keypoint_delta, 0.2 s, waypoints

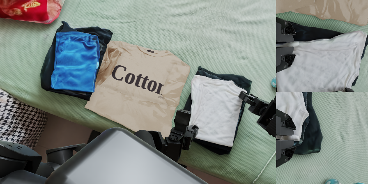R 476 842 172, 6 84 55, 93 15 -33, 9. L 221 859 38, 46 81 37, 88 -36 -31, 10. Camera 935, 0 98 22, 100 0 0

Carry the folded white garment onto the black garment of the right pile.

R501502499480498506527504489 L498504500520492492476509509
